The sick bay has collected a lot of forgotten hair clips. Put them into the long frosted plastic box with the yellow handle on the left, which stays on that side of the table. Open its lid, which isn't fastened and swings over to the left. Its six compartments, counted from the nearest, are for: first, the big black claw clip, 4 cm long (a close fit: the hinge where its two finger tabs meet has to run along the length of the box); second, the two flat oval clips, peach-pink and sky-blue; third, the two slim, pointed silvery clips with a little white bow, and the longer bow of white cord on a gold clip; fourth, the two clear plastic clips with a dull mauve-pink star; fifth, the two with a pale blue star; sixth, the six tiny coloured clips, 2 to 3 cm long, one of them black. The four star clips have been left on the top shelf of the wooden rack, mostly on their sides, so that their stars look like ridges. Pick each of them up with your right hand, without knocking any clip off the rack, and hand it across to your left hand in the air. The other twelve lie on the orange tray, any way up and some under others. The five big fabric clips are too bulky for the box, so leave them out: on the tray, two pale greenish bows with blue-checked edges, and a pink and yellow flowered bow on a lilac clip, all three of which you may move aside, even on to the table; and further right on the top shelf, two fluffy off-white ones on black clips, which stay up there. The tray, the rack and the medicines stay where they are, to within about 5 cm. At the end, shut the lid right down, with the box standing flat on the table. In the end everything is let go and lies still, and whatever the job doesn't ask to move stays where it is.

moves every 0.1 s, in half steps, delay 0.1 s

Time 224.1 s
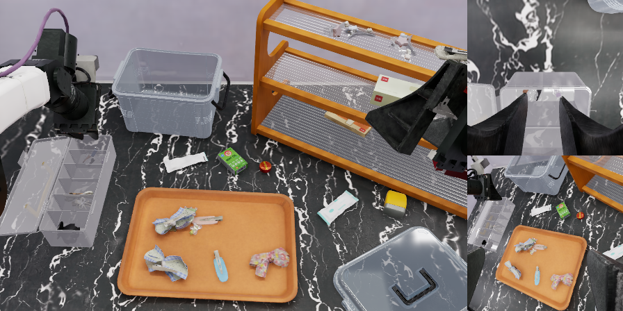C550 R551596348458523588583549527093 L426668408501585552600500498027

L546424448490494499500
L560450429488490499500
L574462422488488497500
L570470420488486497500
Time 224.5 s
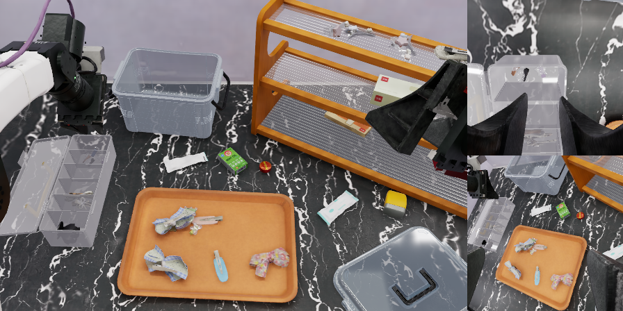C550 R551596348458523588583549527093 L433662403502588548600499498027

L564476421486482499500
L560480425486480499500
L560482423486480499500
L560482421486480499500
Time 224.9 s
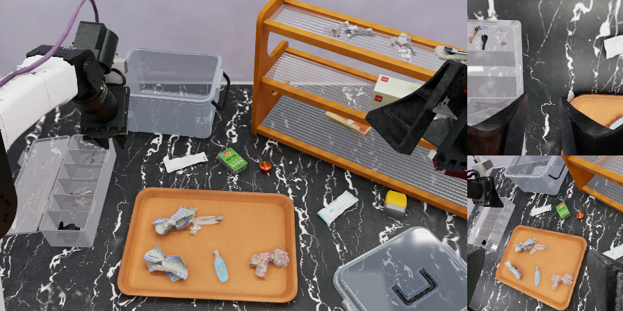C550 R551596348458523588583549527093 L445662394501591541600498501027

L560478421488478499500
L560476421488478501500
L560476421488478501500
L558478421486480501500
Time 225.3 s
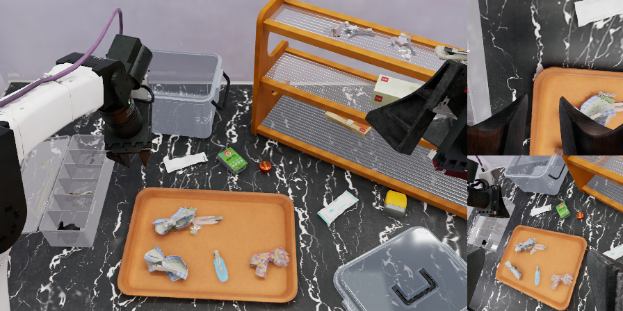C550 R551596348458523588583549527093 L458664382500594533600498506027

L556482421486478501500
L554484419486478501500
L554488419486478501500
L552492420484478501500
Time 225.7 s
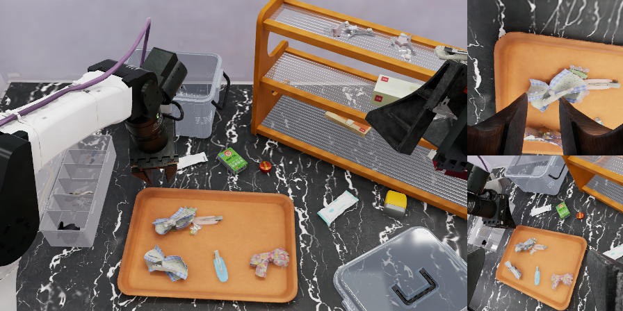C550 R551596348458523588583549527093 L468665374500596527599497510027

L552494422484480501500
L530490443488482503500
L531496441488482503500
L537502439486482503500
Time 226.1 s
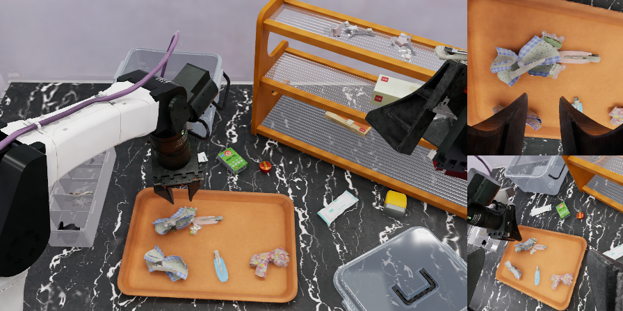C550 R551596348458523588583549527093 L479666364500598521599497515027

L545508434484482503500
L535508441484486503500
L532510445484486503500
L522508454484486503500
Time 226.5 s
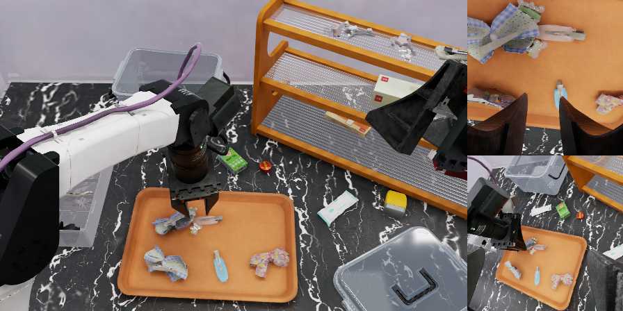C550 R551596348458523588583549527093 L487667357499598517598498518027

L521506458486486503500
L519504462486488503500
L519500464488490503500
L518496468490492503500
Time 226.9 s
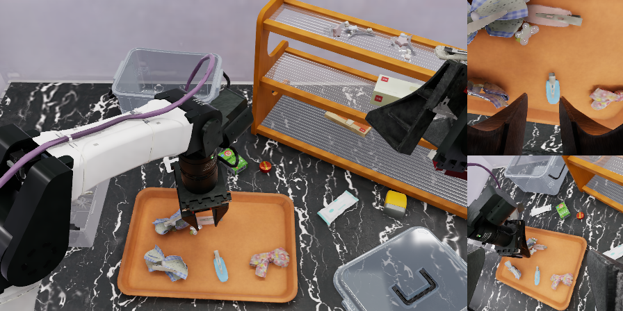C550 R551596348458523588583549527093 L490670353498599513597499522027

L514492475492492501500
L512490479492492501500
L512490479492492501500
L512490479492492503500
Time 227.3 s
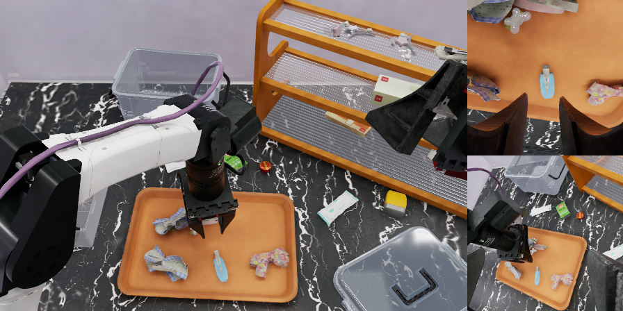C550 R551596348458523588583549527093 L492670351498599512597499524027

L509490481492494503500
L505488484494494502500
L499488488494494502500
L497486490494494502500
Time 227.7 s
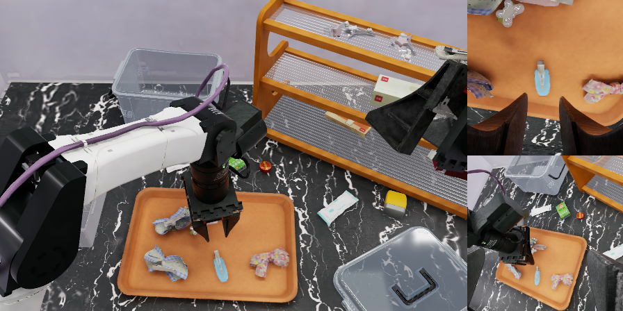C550 R551596348458523588583549527093 L493671349498599510597499525027

L497486490494496502500
L497486490494496502500
L497488490
L497494492
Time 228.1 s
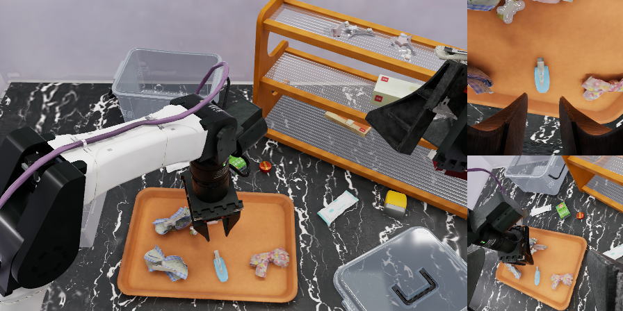C550 R551596348458523588583549527093 L493670349498600509597500526027

L497498492
hold
hold
hold
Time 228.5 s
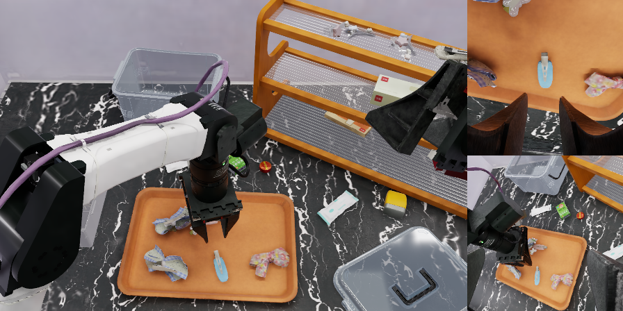C550 R551596348458523588583549527093 L493669348497600507596501527027

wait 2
L499526508
L497546510
L497548510
L493558507
L494554504
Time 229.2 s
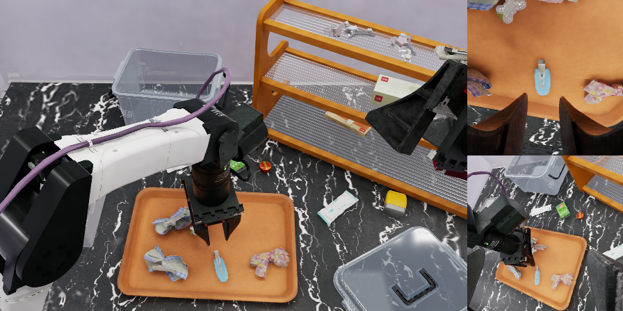C550 R551596348458523588583549527093 L493673348497600508596501527027

L494544504
L494540504
L494536504
L492536503
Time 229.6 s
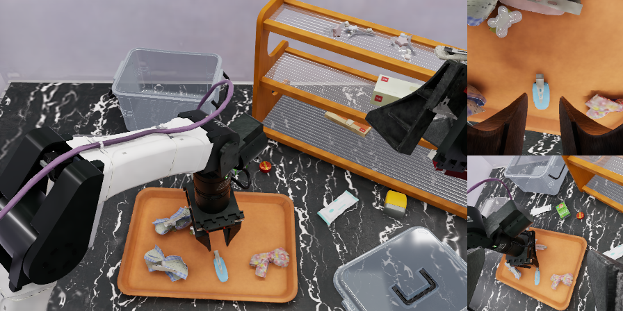C550 R551596348458523588583549527093 L494678349497600508596500527027

L490532501
L490526499
L490518501
L490520499
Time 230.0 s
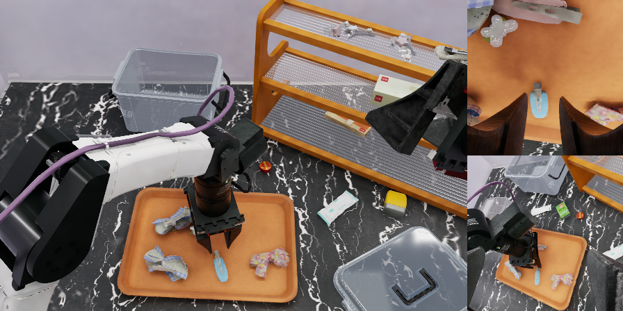C550 R551596348458523588583549527093 L494681349498600508596500527027

L488524499
L488530497
L488532497
L488528497
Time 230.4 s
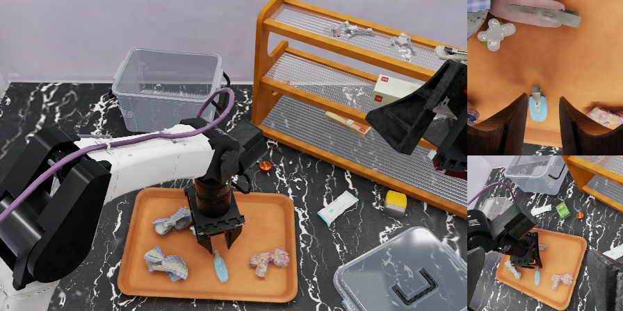C550 R551596348458523588583549527093 L494682349498600508596500527027

L488520499
L488516499500502502494
L488514497500502502494
L488514497500502502489
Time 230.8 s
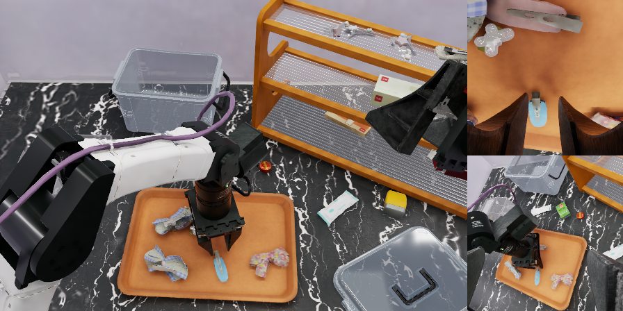C550 R551596348458523588583549527093 L494683349498600509596500527022

L488512497500502502489
L490508499500502502489
L490504501502502502492
L488504499500502504493
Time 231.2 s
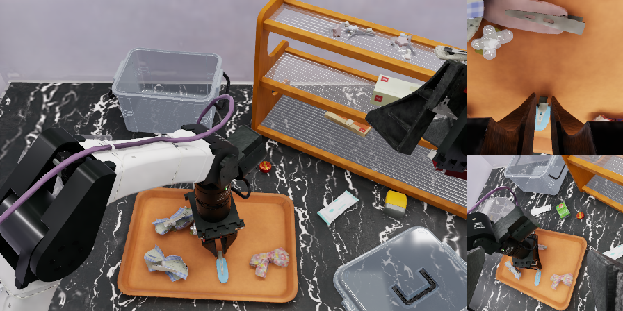C550 R551596348458523588583549527093 L494684349499600508596499527009

L486504499500502504495
L486504499500500504495
L488504499500500504495
L488504499500500504495
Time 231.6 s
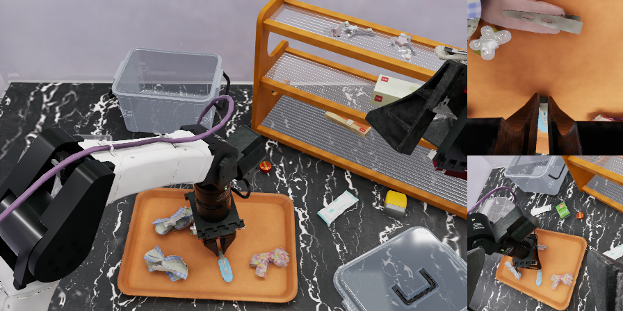C550 R551596348458523588583549527093 L494684349499600509597498526007

L488504499498500506504
L488504499
L488504499
L488504499
L490504501
L490504501
L490504501
L490504501
L490504501
L490504501
L490504501
L490504501
L490504501
L490488501
L490472501
L488436501
L496400504502502500500
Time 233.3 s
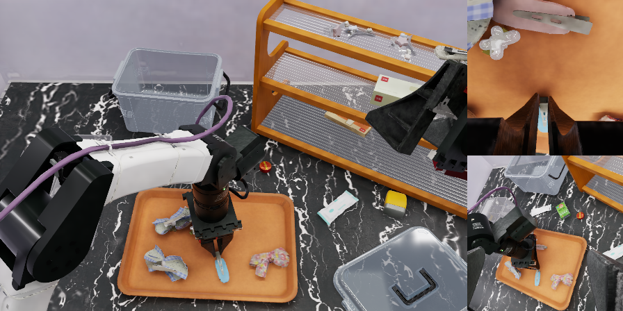C550 R551596348458523588583549527093 L492684348496600508597502526007

L495372514509518489500
L488356521515532483500
L470358523518544478500
L466364525520552476500
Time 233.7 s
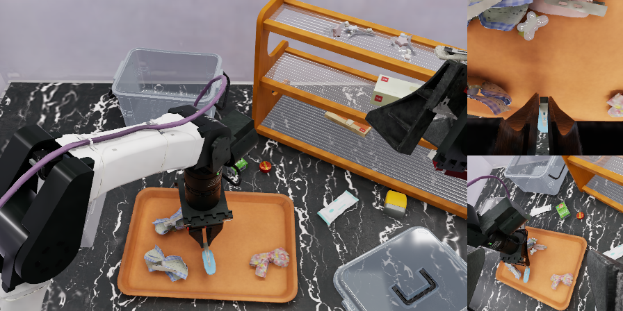C550 R551596348458523588583549527093 L485672349494599508599505516007

L466384525520558474500
L470402521518562474500
L469424515514564475500
L471436512514566475500
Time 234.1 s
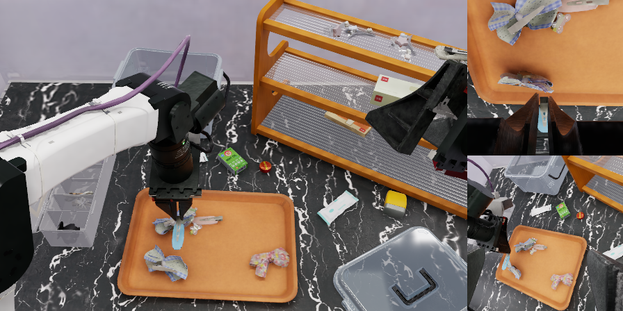C550 R551596348458523588583549527093 L475659354502599516600500492007

L473446512516566473500
L477448518518568470500
L482452524522568468500
L486454527523568466500
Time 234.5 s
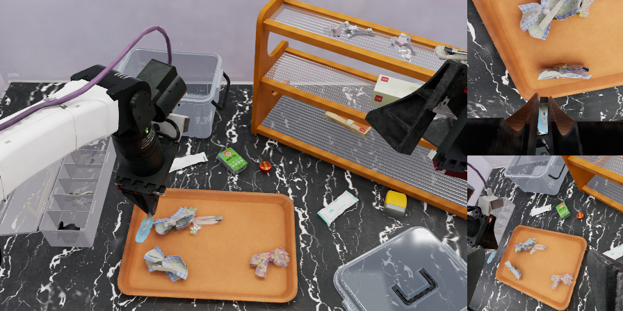C550 R551596348458523588583549527093 L466657354509599515595496469007

L486460527523568466500
L486462527525570466500
L488462529527570466500
L488462531527570466500
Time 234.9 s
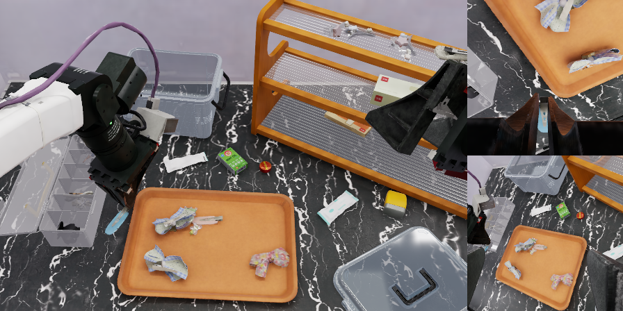C550 R551596348458523588583549527093 L456657357519597514583491445007

L488460531527570466500
L488460531527572466500
L486462527527572466500
L486462523525572466500
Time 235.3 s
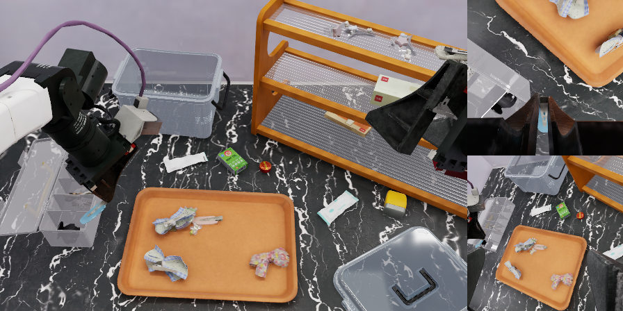C550 R551596348458523588583549527093 L446656360531594512561490421007

L486464525525570466500
L488466527523570466500
L488472531523570466500
L492476531523566468500
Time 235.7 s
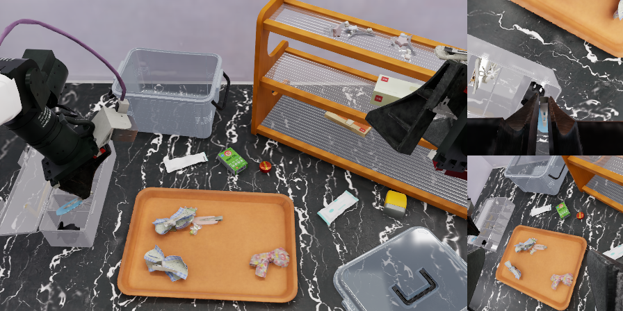C550 R551596348458523588583549527093 L438656362539592507539490408007

L504474524522554470500
L514478521520544472500
L522478522518534472500
L524482524518528474500
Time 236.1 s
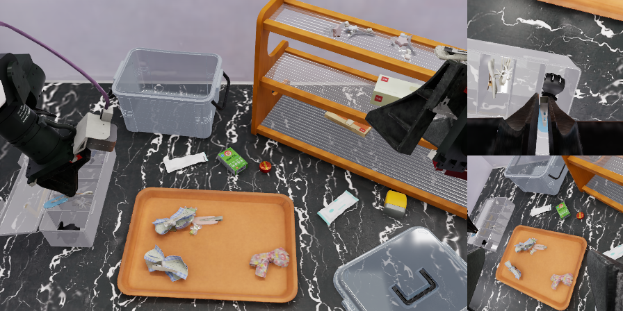C550 R551596348458523588583549527093 L433658363545589499513493401007

L522482524516520475500
L522480524516518477500
L524480524514514477500
L522482524512514477500
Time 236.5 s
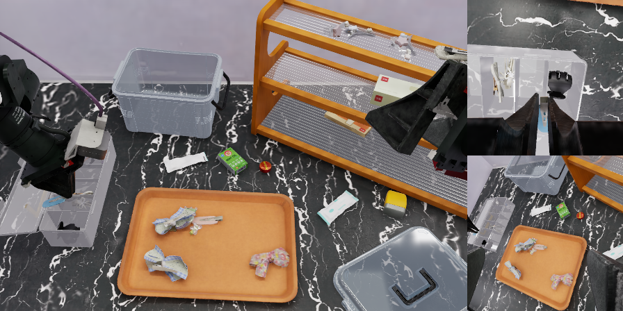C550 R551596348458523588583549527093 L431660364547588497505494400007

L524482524512512477500
L526476524512508477500
L530470524512504479500
L534466523510502479500
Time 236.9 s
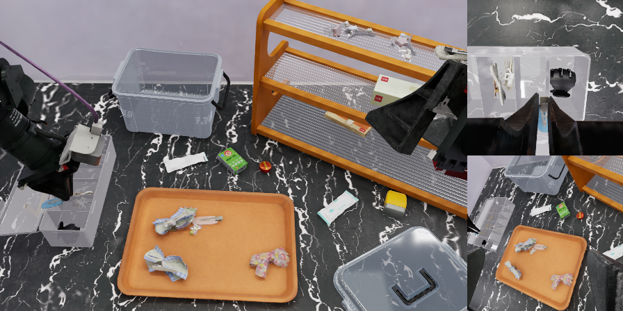C550 R551596348458523588583549527093 L429662364548588495498495400007

L534466523510500479500
L534466523510498479500
L534468521509498481500
L532472520509498481500
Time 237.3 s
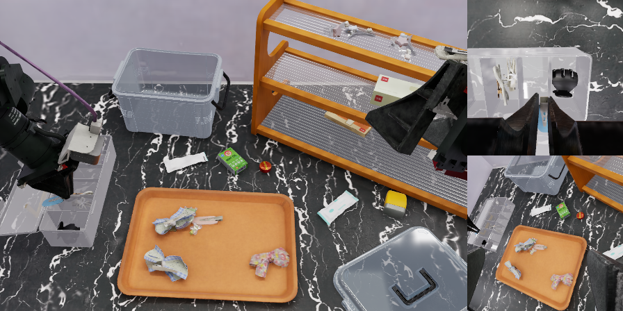C550 R551596348458523588583549527093 L430661366550587496497497400007

L527478512505498486500
L522488504501498488500
L516494501499498492500
L510496501
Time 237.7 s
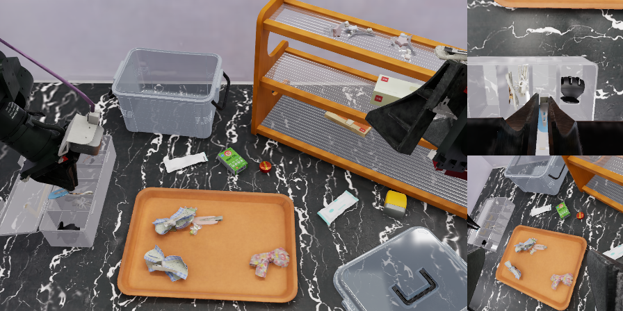C550 R551596348458523588583549527093 L432658367554584498498500400007

L504498500
hold
hold
hold
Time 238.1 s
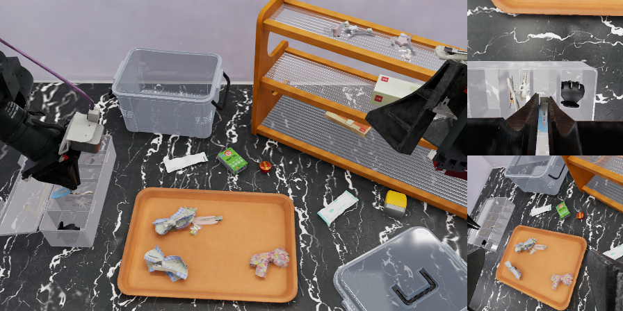C550 R551596348458523588583549527093 L433658367556583499498500400007

L498516496
L498532494
L497548492
L495562488500502502500
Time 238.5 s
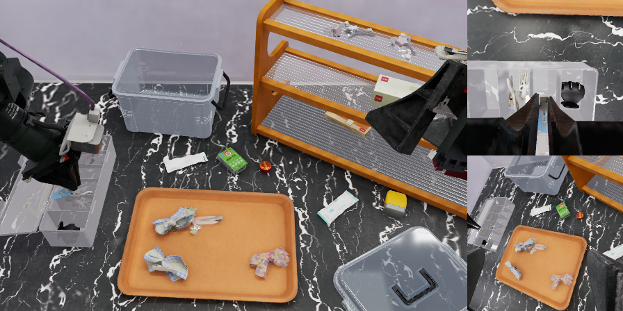C550 R551596348458523588583549527093 L433660367556583498499499400007

L496560494
L496556500
L496554504504502502500
L496554502
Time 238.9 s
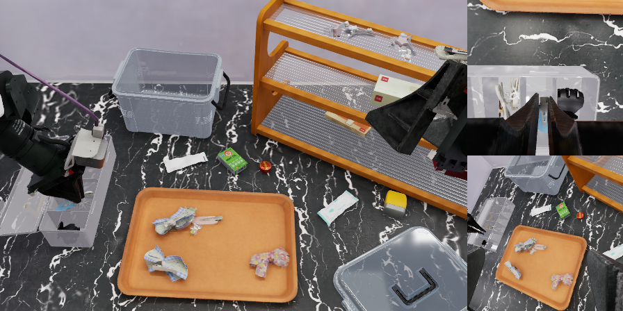C550 R551596348458523588583549527093 L433667366556583498499499400007

L496550504
L498544504
L498534502
L498526498
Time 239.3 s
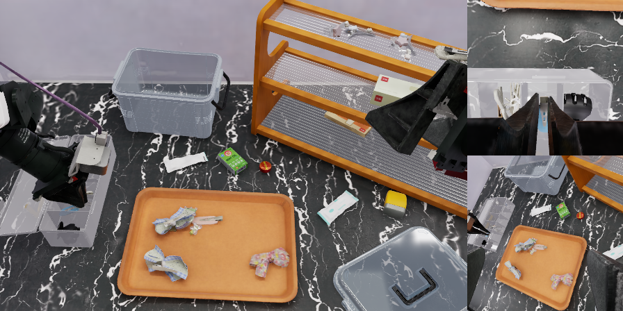C550 R551596348458523588583549527093 L433671367556583499499499400007

L498520494500502502514
L499518492500502502506
L499518492
L497516492
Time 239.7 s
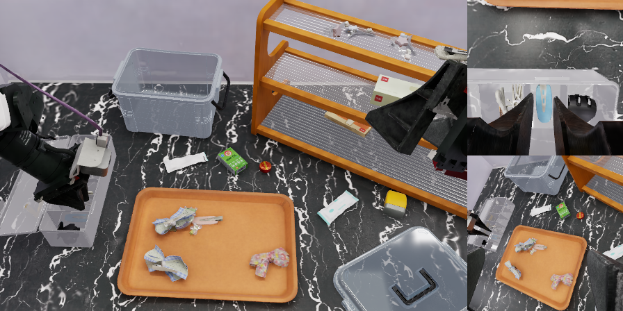C550 R551596348458523588583549527093 L433673366556583499499499400013

L496508498
L496504500
hold
hold
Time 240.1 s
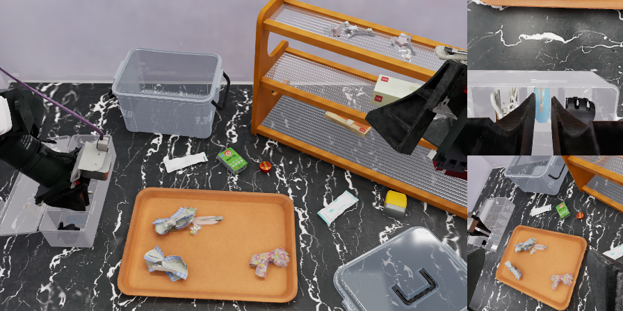C550 R551596348458523588583549527093 L433674366556583499499500400013

hold
L498494502
L498486504
L498470506
L498454506
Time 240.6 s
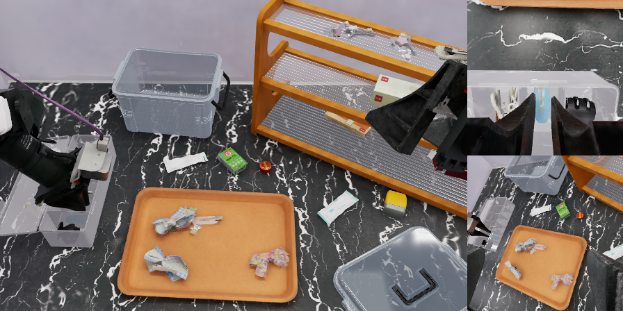C550 R551596348458523588583549527093 L433673366556583499498500400013

L496440506
L498434504
L502412496500500502511
L505390492500500504511
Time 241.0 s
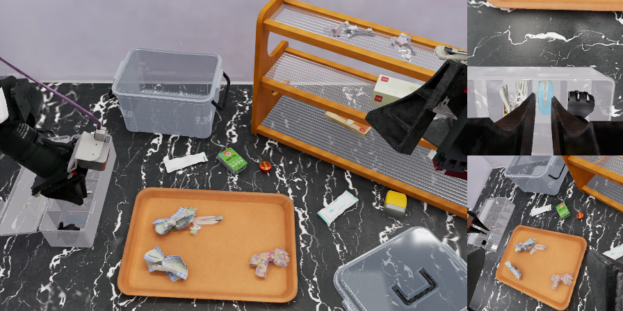C550 R551596348458523588583549527093 L433668368556583499498499400014

L533410491501498510509
L563436489501496516500
L583468485498494520500
L588486493498490522500
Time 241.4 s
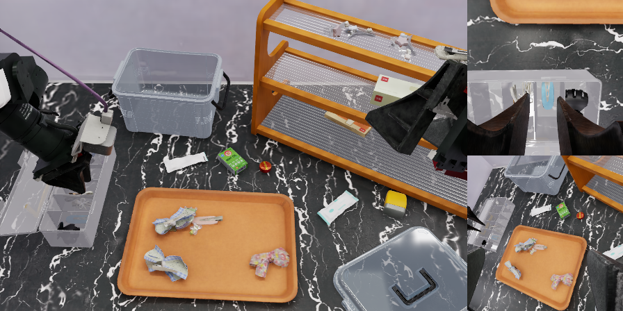C550 R551596348458523588583549527093 L442658367552585496495499400023

L578500502500484524500
L573504506502480526500
L573502510504478526500
L577504512504478526500
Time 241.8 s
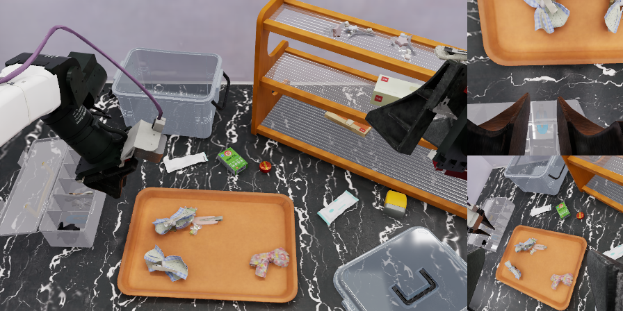C550 R551596348458523588583549527093 L456660365543590495495497400023

L578504516504478526500
L580508524506478526500
L581510530506478526500
L580508528508480523500
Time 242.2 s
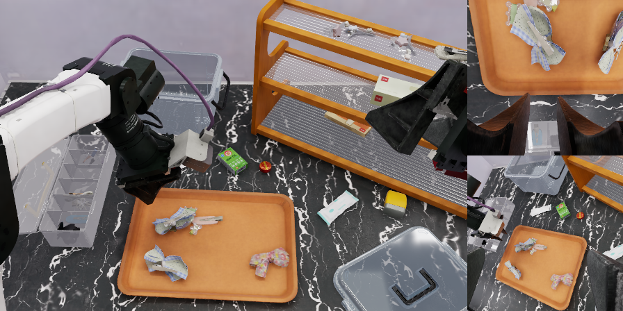C550 R551596348458523588583549527093 L470663364532595495499495400023

L580510528508480523500
L578512524508480523500
L568510519508480521500
L555508514506482520500
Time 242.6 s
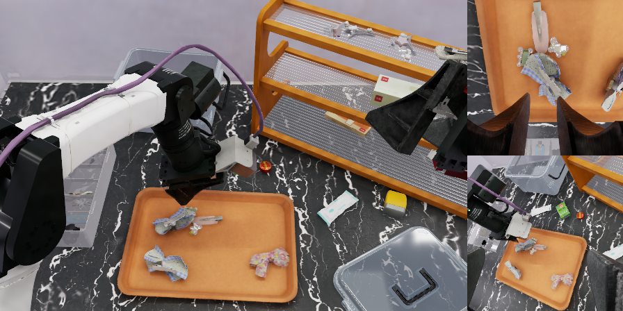C550 R551596348458523588583549527093 L482666366523597497502496400023

L543504511505482518500
L535500513505484514500
L527498512505486512500
L523496508505488510500
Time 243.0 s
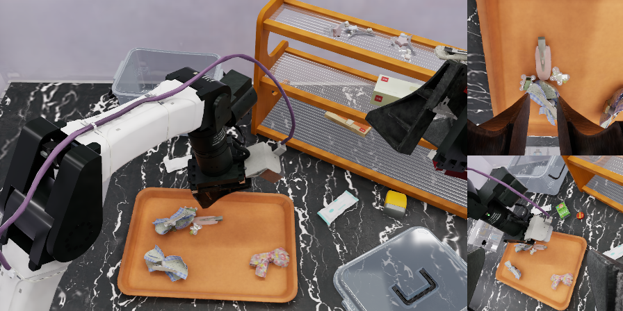C550 R551596348458523588583549527093 L490670367516599498505497400023

L521494508505490510500
L519492509505490508500
L519492509505490508500
L515494507505492508500
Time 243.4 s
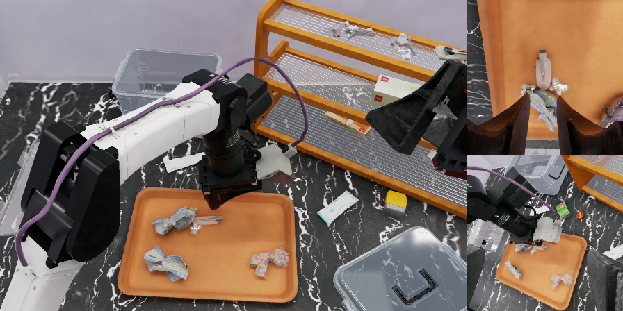C550 R551596348458523588583549527093 L494671367512599498508497400023

L515494507505492508500
L513492507506492505500
L509490507506492504500
L505488508506494504500
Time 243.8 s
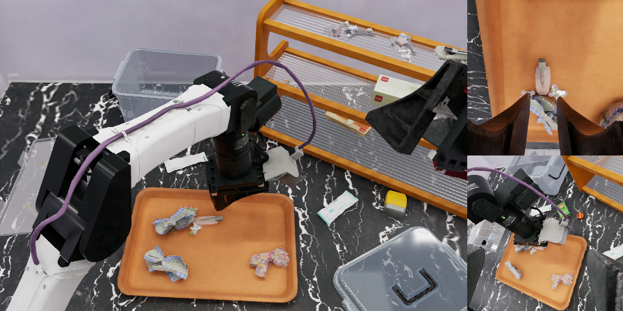C550 R551596348458523588583549527093 L496672367510599498508497400023

L503486510506494502500
L503486510506494502500
L503488510506494502500
L503488510506494502500
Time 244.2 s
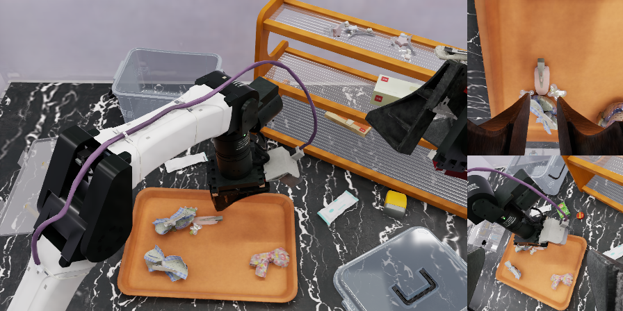C550 R551596348458523588583549527093 L496672367509600498509497400023

L503490510506496502500
L502494504
hold
hold
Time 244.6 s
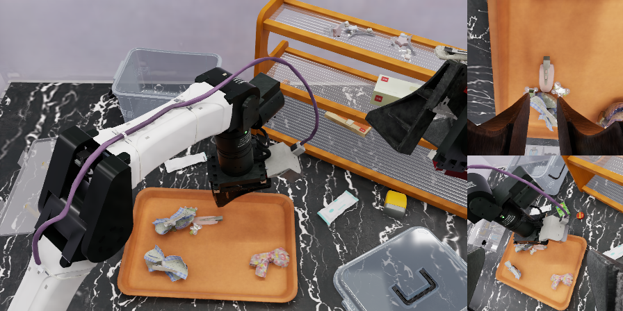C550 R551596348458523588583549527093 L496670368509600501511500401023

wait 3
L502522500498502498500
L504542498498506498500
L504542498498506498500
L504552496498506500500
